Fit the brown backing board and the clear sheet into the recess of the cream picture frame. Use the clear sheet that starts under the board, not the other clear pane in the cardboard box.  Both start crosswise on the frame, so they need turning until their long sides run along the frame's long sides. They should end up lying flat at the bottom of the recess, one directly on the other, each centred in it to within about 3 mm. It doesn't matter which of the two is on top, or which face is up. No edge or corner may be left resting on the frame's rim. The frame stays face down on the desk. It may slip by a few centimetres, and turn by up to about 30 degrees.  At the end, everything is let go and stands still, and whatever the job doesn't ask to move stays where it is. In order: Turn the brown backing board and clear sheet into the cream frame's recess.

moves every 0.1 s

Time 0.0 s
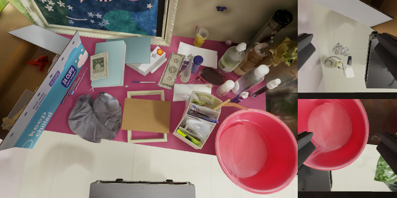C574 R606630259499600503600502497076e639596216 L364634259497600497600503497074e337601221

R496498499500492500460 L504499500500500500460
R494497499501484499460 L507498500500500500460
R493497500501482499460 L508498500500501500460e490490504
R492497500500482499460e512486505 L508498501500501500460e485486505
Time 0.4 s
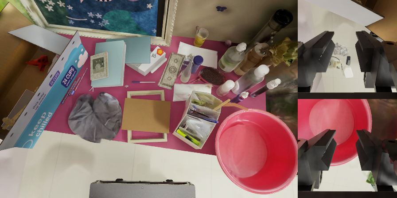C574 R602630258498600503598501519019e639594217 L367633258498600497600502497021e337599222

R492496499500482499474e514484505 L506498500499501501472
R494496500501481499490 L508498500499501501486
R493497500501481499500 L509497501e491488506
R492497500501482499500 L509498501e486485506
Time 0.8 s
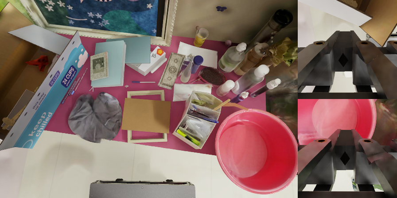C574 R599628257499600502589500545000e642590220 L371633258497600497600502496000e335596225

R492497500501482499500e508488505 L507498500
R492497500501482499500e510486506 L508498500
R493496500501481499500 L508498501e495490506
R492497500501481500500 L508498500500501500500e491487506
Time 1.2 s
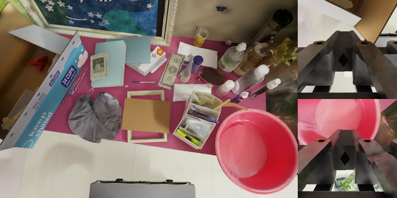C574 R595627257499600503573499568000e643586223 L375632258498600497600502496000e334593227

R492497500500482500500 L507498500
R492497499500482499500 L507498501
R491497500501482499500e503489507 L508498501
R492498500501482499500e504488506 L509498500e497490507
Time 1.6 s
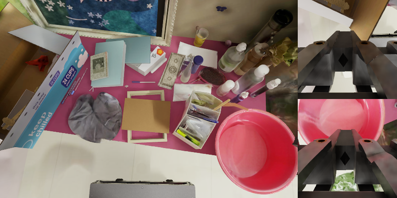C574 R591626256499600503551498586000e643583225 L379631258498600497600502495000e335591229

R492498500501482500500 L509498500500501500500e495488507
R491498500501482500500 L507498501
R490497500501488500500 L509498501
R488497500500494501500 L511498501
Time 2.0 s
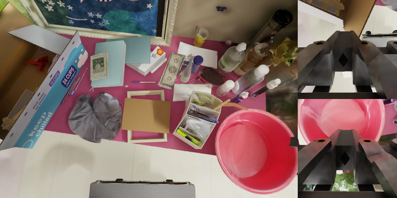C574 R587624256498600503532497595000e642581228 L383630259498600497600502494000e335588232

R487497500500495501500 L513498501e503493507
R487497499501495501500 L513499501500501499500e502492507
R486497499501495501500 L512498502
R486498500500495501500 L512498501
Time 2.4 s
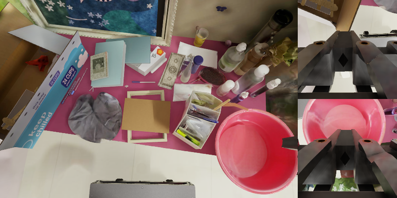C574 R581623256496600504526498597000e637581230 L389629259499600498600501493000e338587234

R487498500500495501500 L512498501
R488498499501495501500 L511498501
R488498500501495501500 L511499501501500500500
R487498501500495501500 L512499501e503494506
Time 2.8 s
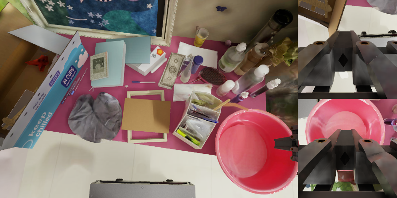C574 R575622255494600504518497598000e633581233 L394629259499600498600500493000e342587236

R486498501500495501500 L513499501e504493507
R486499500501495501500 L512499501
R486499501501496501500 L512499501
R487499501501496501500 L512499502500500500500
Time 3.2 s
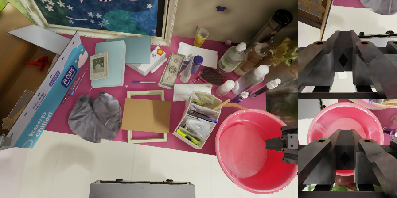C574 R569621255493600504512497599000e629581235 L400628259500600499600500493000e345585239

R486498501501495501500 L512499502
R487498501501495501500 L511499501500500499500
R487499501501495501500 L512499501
R487500502500495501500 L512499501
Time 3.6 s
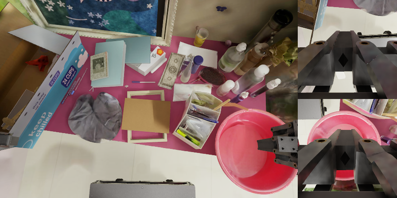C574 R564620255491600504504497600000e625581237 L405628259501600499600499493000e349585240

R486500502500495502500 L512500502
R486500502501496502500 L512500502501500500500
R486500502501496501500e487505502 L512500502
R486500503501495501500e485505502 L512500501
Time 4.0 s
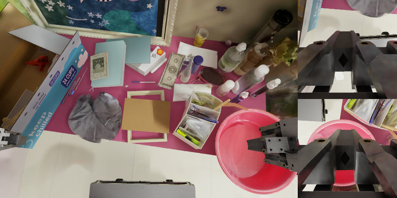C574 R557620255489599503497496600000e620582239 L411628260501600500600499493000e354585242

R486500502501495501500 L513499501
R487500502501496501500 L512499501
R487501503501496501500 L511500502501500500500
R487501504501495501500 L511501502
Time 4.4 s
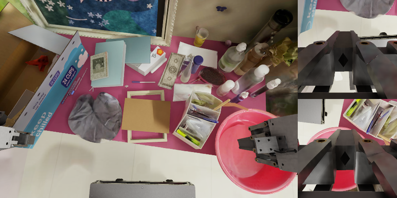C574 R553620256488599504492495600000e616582240 L415628260501600500600499493000e358585243

R486501504501495501500 L512501502
R486502504501495501500e487505500 L513501502
R487502504501495501500e486507499 L513501502500500499500
R486501504501496501500 L512500502
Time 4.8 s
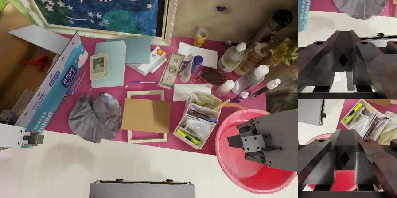C574 R546620257486599504483494598000e611583241 L422628261503600501600497493000e363585244

R486501504501496501500 L512500501
R488501504501496501500 L511501501
R488502505501496501500 L511501502
R487503506501495501500e488506498 L511501502501500500500
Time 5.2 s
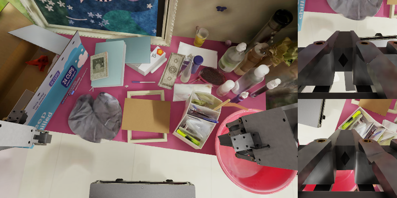C574 R540621259484599504477492597000e607584241 L427628261503600501600497492000e367585245

R487504507501495501500e487508497 L512502502
R487504506501496502500 L512502502
R488504506501496501500 L512502502
R488503506501496501500 L512502502500500500500
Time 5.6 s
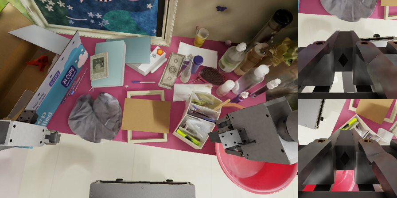C574 R535622261482598503470491595000e603585241 L433629261503600502600497492000e371584245

R488504506501495501500e488506497 L512501502
R488503506501495501500e487507496 L511501502501500500500
R488504506501496501500 L511502501
R489505508501496501500 L511503502
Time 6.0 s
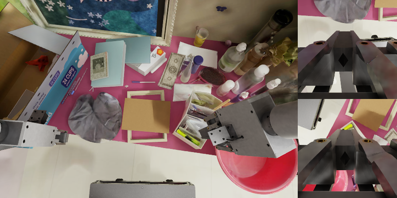C574 R530623263481598503464490593000e598586241 L438630262504600502600496492000e375584245

R489505509502496501500 L512503502
R489506509502496501500e490507496 L512503502500500499500
R489506509501496501500e488508495 L512503502
R489506508501496501500 L511504502
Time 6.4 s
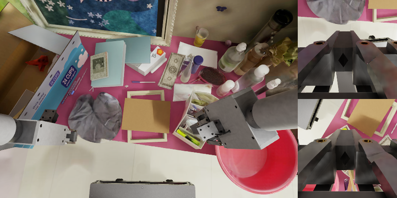C574 R525625266479598504458487590000e594588240 L443631262505600502600495492000e379584245

R490506508501495501500 L512503502
R490505508501496501500 L511503502
R491506508502496501500e490506495 L510503502501500500500
R491507509502496501500e490508494 L511504502
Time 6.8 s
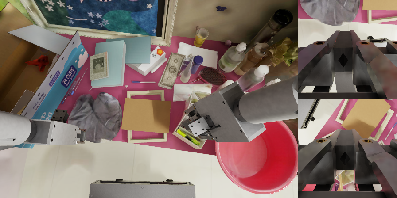C574 R520627269478597504452485586000e591588240 L449632262506600503600495492000e382584245

R491508509501496501500 L511505502
R491507510501495501500 L511505502
R492507511502496501500 L511505502501500500500
R492508511502496501500e492505496 L511505502
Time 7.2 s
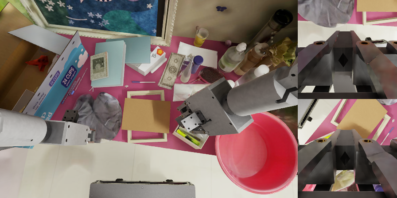C574 R516630273476597504446483583000e589589239 L454634263506600504599494492000e386583245

R492508510502496501500e490506495 L511505502
R492507509501496501500 L510504502
R493508510501496501500 L510505502
R493508510502496501500 L510507502500500500500e508504496
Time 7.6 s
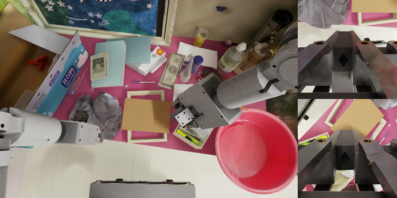C574 R513633276474596504442481579000e586590238 L459636263506600505599494492000e390583244

R494509511502496501500 L510507502e508504496
R494509511502496501500e492505495 L511506502501500499500
R494509511502496501500e490505494 L510507502
R493510510501496501500 L510508502
